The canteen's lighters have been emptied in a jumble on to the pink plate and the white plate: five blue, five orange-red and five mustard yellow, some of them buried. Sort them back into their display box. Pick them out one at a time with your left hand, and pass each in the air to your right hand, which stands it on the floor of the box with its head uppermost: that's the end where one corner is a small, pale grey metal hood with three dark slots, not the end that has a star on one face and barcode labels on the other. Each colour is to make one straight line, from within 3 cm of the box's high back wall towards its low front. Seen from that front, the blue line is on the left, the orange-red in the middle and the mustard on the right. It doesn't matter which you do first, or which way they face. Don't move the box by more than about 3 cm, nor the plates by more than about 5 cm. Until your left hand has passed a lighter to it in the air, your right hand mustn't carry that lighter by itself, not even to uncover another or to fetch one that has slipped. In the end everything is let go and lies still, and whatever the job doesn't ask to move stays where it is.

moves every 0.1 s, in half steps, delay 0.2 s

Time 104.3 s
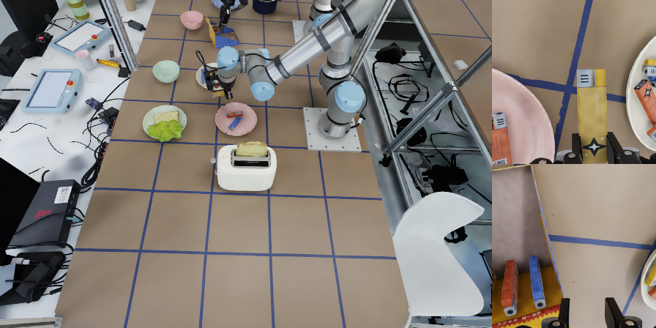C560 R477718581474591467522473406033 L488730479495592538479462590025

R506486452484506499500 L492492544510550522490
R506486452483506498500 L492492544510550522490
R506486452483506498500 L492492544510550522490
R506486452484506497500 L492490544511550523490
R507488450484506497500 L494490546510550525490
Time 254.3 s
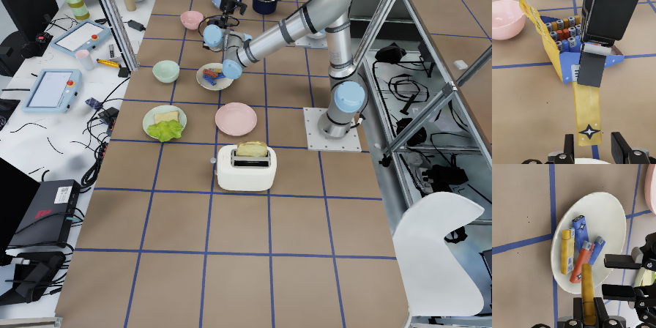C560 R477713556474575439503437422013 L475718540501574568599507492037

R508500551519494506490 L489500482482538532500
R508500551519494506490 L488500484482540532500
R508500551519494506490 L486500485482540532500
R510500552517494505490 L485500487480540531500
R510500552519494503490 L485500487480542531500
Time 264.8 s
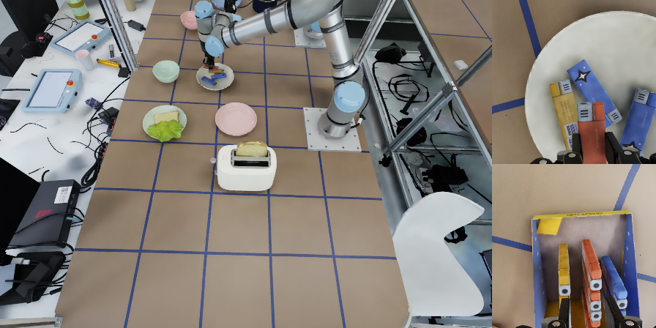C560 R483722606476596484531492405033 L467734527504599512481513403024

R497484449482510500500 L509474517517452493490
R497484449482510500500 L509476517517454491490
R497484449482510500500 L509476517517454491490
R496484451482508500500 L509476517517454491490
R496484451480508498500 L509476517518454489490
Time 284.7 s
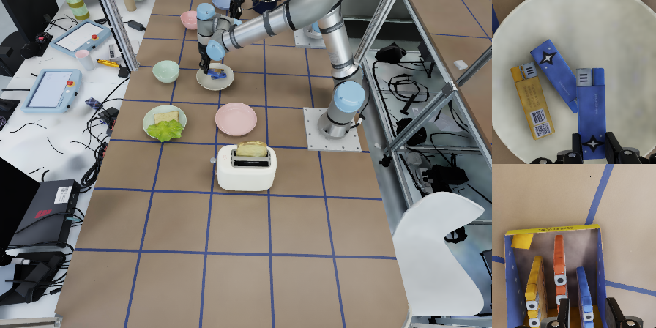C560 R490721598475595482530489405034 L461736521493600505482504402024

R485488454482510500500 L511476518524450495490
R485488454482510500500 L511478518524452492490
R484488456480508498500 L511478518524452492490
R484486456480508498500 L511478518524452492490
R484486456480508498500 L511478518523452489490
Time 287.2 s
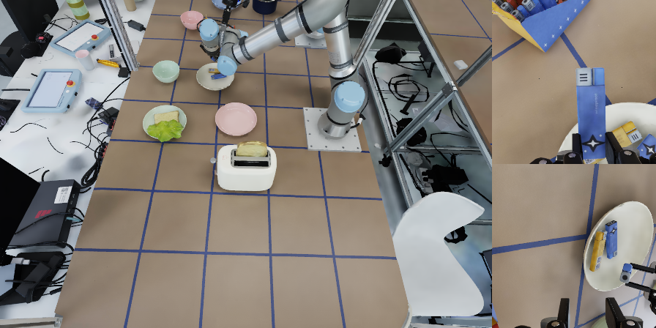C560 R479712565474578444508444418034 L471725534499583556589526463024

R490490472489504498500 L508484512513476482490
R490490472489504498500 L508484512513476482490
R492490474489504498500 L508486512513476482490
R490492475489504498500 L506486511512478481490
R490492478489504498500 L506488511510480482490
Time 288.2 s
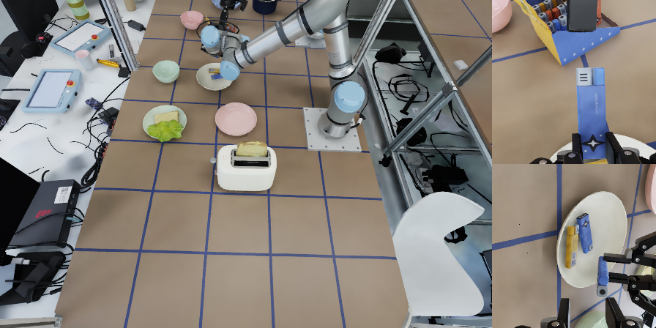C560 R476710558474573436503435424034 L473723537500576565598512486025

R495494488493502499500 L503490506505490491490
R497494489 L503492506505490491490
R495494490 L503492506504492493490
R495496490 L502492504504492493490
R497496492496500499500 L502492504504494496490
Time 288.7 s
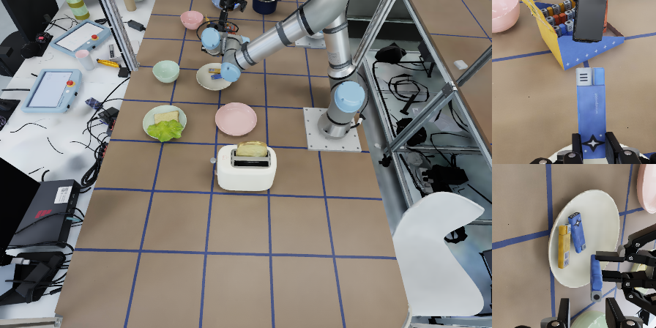C560 R476710556474571435502433426034 L473723538500574567599507491025

R497496492 L502492504504494496490
R497496492 L502492504504494496490
R497496492496500499500 L502492504503494494490
R497496492 L502492504504494493490
R497496492496502499500 L502492504504494493490
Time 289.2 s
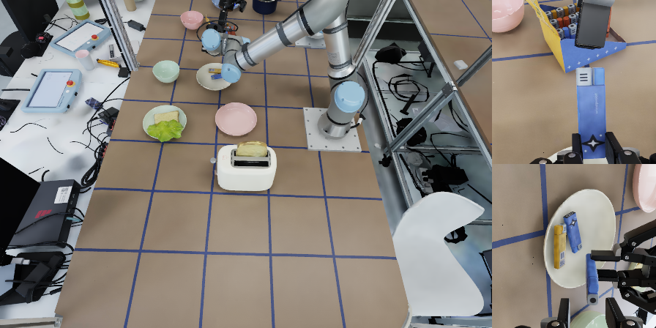C560 R475709555474570434501432427034 L474722538500573569600505495025

R497496492 L502492504504494493490
R497496492 L502492504504494493490
R497496492496502499500 L502494504503494494490
R497496494 L502494504503494494490
R498496496 L503496503
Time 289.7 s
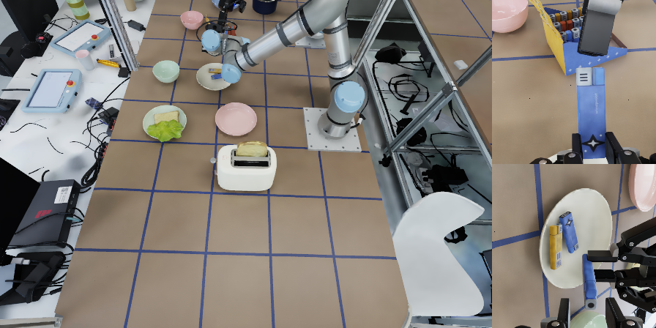C560 R475709554474569433500430428034 L474721539501571570600501498025

R497496497 L500496503
R499496499 L501496501
L499496501
L500496500
L500496500
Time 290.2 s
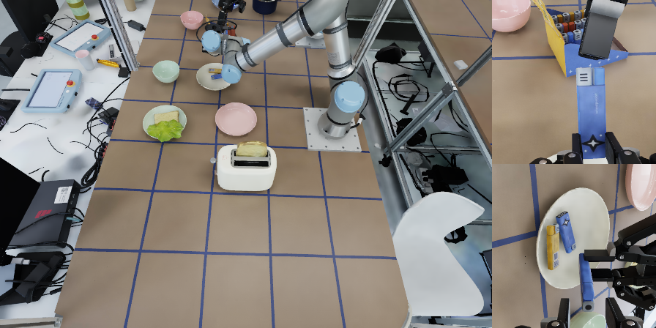C560 R475709553475569432499430429034 L474721539501571571600499500025

hold
hold
hold
hold
hold
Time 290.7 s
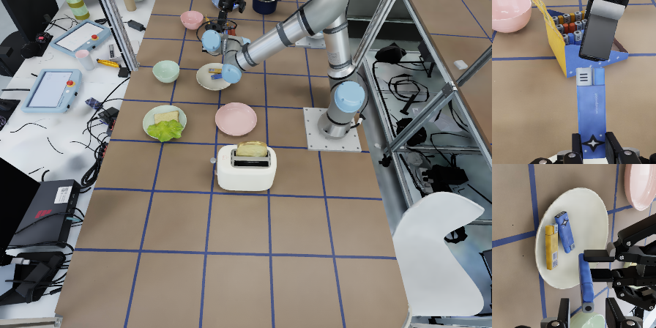C560 R475709553474569432500429429034 L474721539501571571600499500025

hold
R500504494500500500496
R501508490
R502514483503500500500
R503522476
R504526471
R504528471
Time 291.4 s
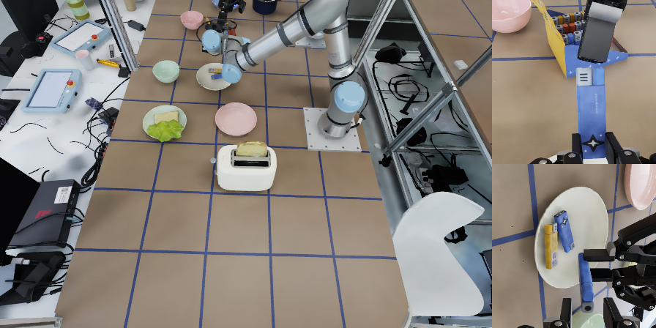C560 R475709552474569432500430429030 L474721539501571571600499500025

R503524476501498499494
R502518483501498499494
R502514489501500499489
R501510493500500500489
R501506496500500500475
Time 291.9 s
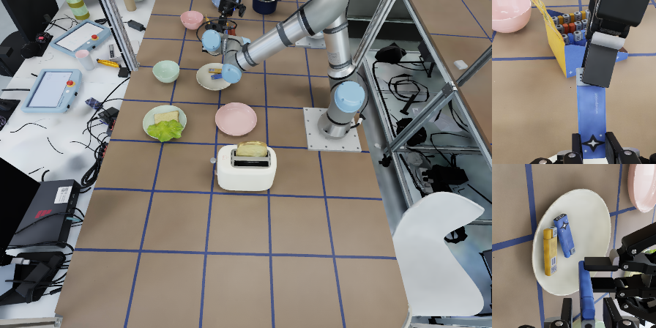C560 R475712549475569433500430428025 L474721539501571571600499500025

R501506496499500499476
R503506497499500499480
R503504497500500497481
R503502497499500499488 L499500501501500501514
R501502499500500500488 L499498501501500501514
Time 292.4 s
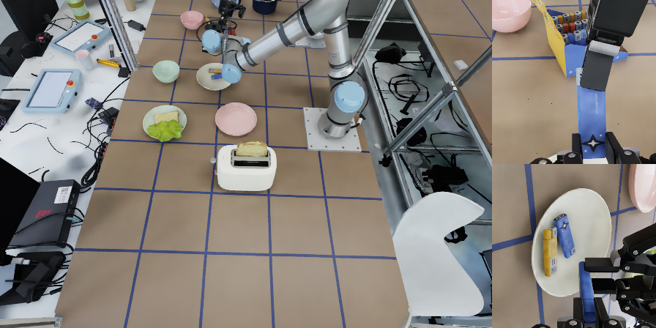C560 R475713548474569433500430428012 L474721539501571570600499500025

R501502499500500500488 L499498501501500501514
R501500499 L499498501501500501514
L500498503500500500513
hold
hold
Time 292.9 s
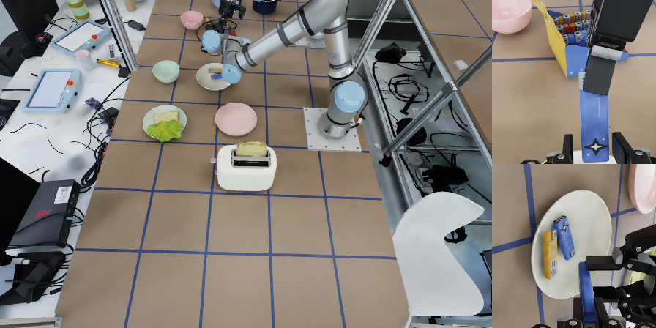C560 R475713548475569432500430428012 L474721539500571571600500500039

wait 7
R501500511 L498498490
R501500520 L500500482
R502502531503498500490 L500500473498496496500
R503502538507498501490 L501500469494490492500
R508502542513496504490 L504502471489480482500
R509502546517494505490 L504502474483472474500
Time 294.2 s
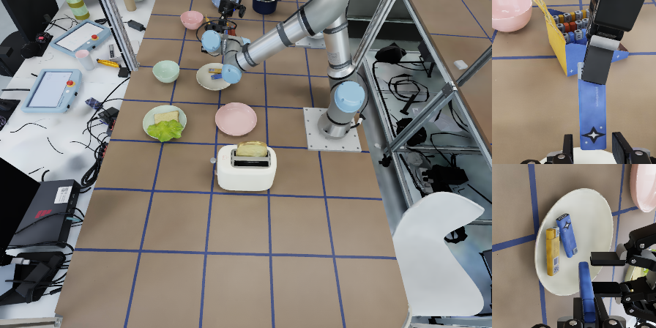C560 R475713551474570433500431428012 L474721537501571570600499501039

R512502546520494505490 L504504477480464468500
R515500546522492506490 L505504480477460466500
R518500546523492507490 L503502484477458466500
R518500546523492507490 L503502484477456466500
R519500547523492507490 L505502486477454466500
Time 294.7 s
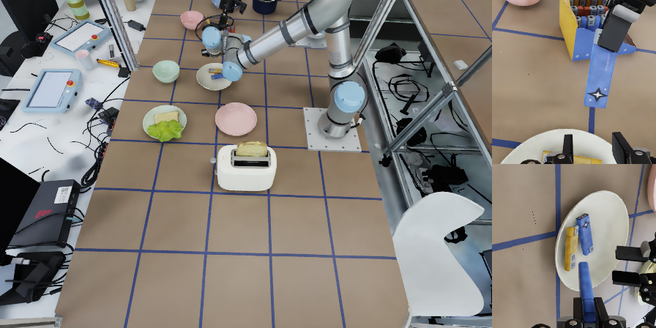C560 R476713557474575439505438422012 L475721534500577563597485518039

R519500547524492506490 L506502484476454467500
R519502547524492506490 L508504485477452469500
R521502546524490506490 L508504485476452470500
R521502546523490504490 L508504485477450471500
R521500546523490504490 L508504485476450473500
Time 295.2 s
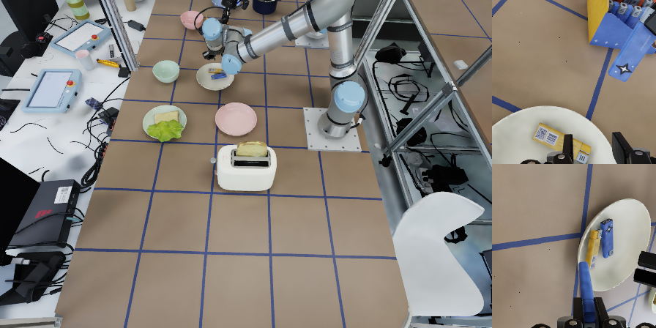C560 R479713565474582449511450414012 L476722531501585552585472545039

R521500546523490504490 L508504485476448473500
R519500547523490504490 L508504485475448474500
R519500547524490503490 L508502485476448476500
R519500547524490503490 L508502485475448477500
R519500547524490503490 L508502485476448479500
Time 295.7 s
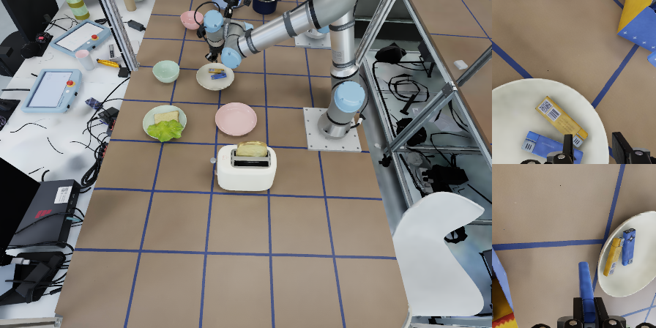C560 R482712572474587458517461410012 L477723529501591541565469569039

R519500544524490503490 L508504485476446481500
R519500544524490503490 L509504487476446481500
R519500544524490503490 L509504487477446484500
R521500546523490502490 L509504487477444484500
R519500544523490502490 L506502487477446487500
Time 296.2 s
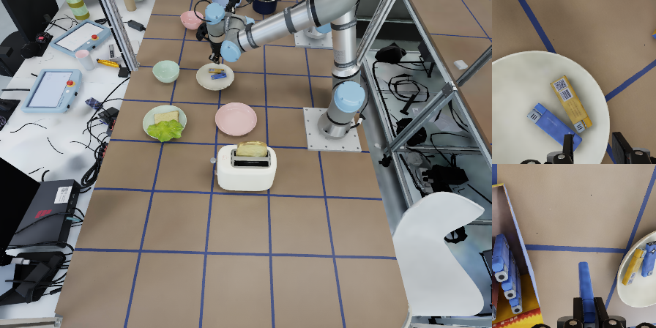C560 R485712579474591468522473406012 L478724527500596529540473588039

R517502535517492502490 L505502488482458490500
R516502533516492501490 L504502490483460492500
R514502532516492501490 L505502491483462492500
R513502528516494501490 L505504491484464494500
R513500528514494499490 L505504491484466494500
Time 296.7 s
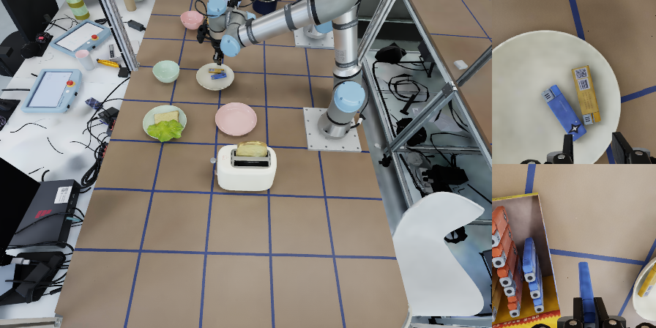C560 R487712585474593475527482405012 L479724525500598519517481597039

R511500526514494499490 L505506491486466495500
R513500525514494499490 L505506491487468494500
R511502521511494499490 L504504493488472495500
R509502519511494499490 L505504494490474496500
R511502518508494500490 L505504494490476496500
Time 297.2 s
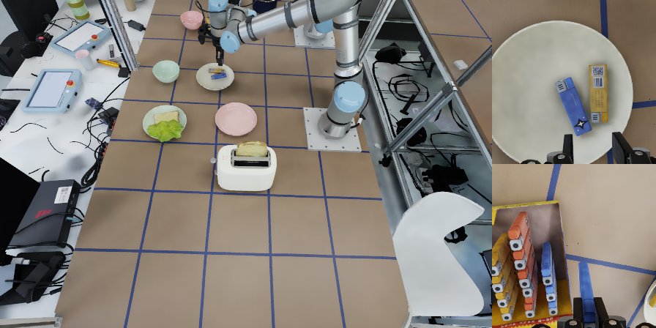C560 R488712588475595481529489405012 L479724524500599513501487599039

R509502517508494500490 L504504496491478498500
R509502514508496500490 L504504496491480498500
R508502515508496500490 L504504496491482498500
R506502514507498498490 L504504496493484499500
R506502511506498500490 L503504497493486499500
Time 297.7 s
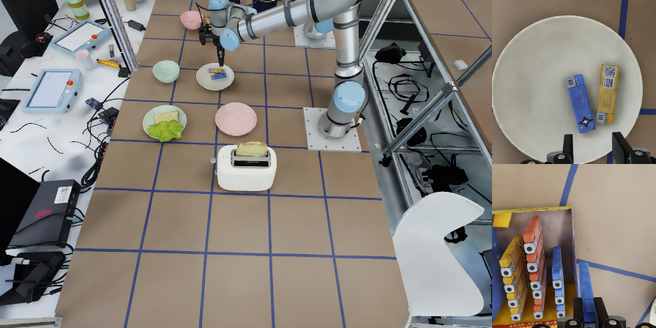C560 R489712591475596485532494405012 L480724523500600508488493599039

R506502508 L503504497496488499500
R505502507506498500490 L503504497496488499500
R505502507 L501504496496490499500
R505502507 L501504496496490499500
R506500505504496498490 L501504496496490499500
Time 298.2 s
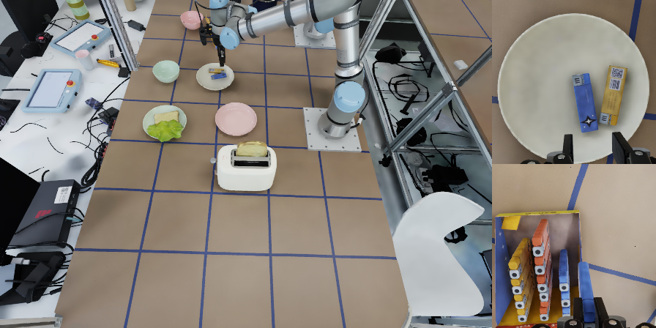C560 R490712593475596488533496406012 L480724523500600505482495598039

R506502505 L503504497496490499500
R506502505504496498490 L503504497496490499500
R505502507 L501504499496490499500
R505500507506498500490 L501504499496490499500
R505500507 L501504499494490500500
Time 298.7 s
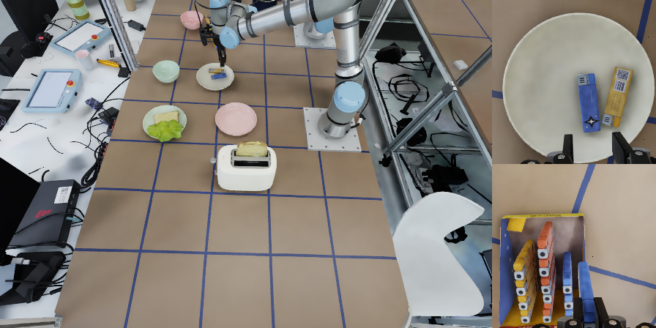C560 R491712594476596489534498406012 L480724522500600503477497597039

R505500507 L503504497494490500500
R504502504 L503504497496492499500
R504502504 L501504499497494500500
R503502503
hold
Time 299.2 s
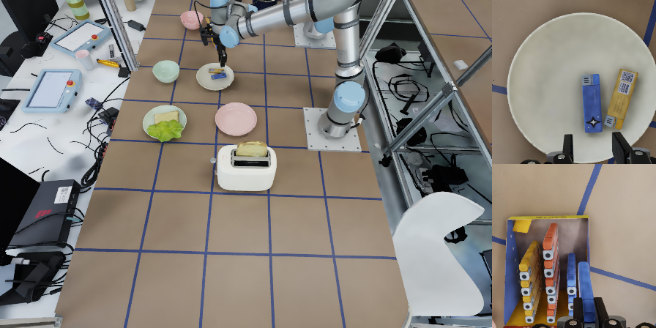C560 R491711595476597491535500406012 L481725522500600500473500596039

hold
hold
hold
hold
hold
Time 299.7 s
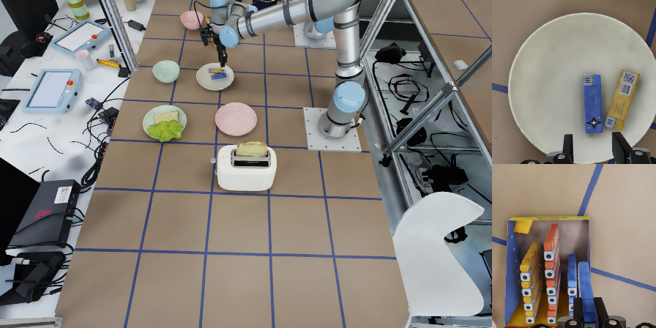C560 R491711595476597491535500406012 L480725522500600500472500596039

R499510501 L496508499
R499520504 L491514498
R496530507 L483522498501500499500
R496538510500498500490 L477526496504500498500
R495544512 L471528496
R495544512 L469528496
R495546512 L467530497
R495546512 L467530497504500498500
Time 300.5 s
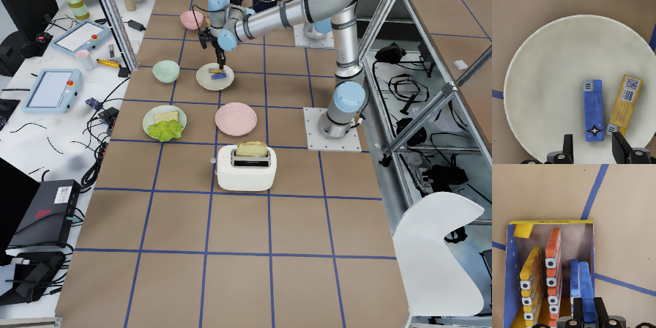C560 R491717597476597491535500406012 L478729522501600501472499596039

R496548507 L466530496
R496548504 L466530496506500500500
R497550503 L466532496
R497548500 L469530496
R496548499 L469532496506500500500
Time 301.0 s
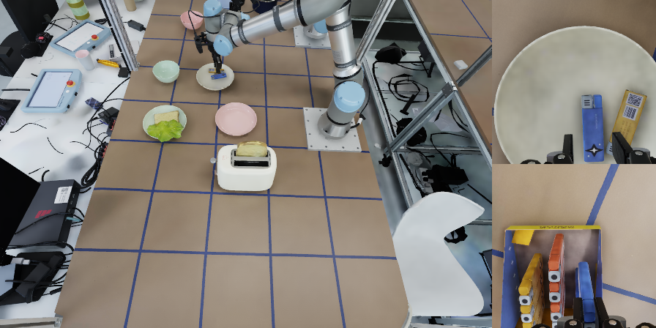C560 R491724598476597491535500406012 L473734521501600503472498596039

R494546497 L470532497
R493544496 L472534499
R493540496 L473534497
R493534496 L477536498
R494528495 L480536498
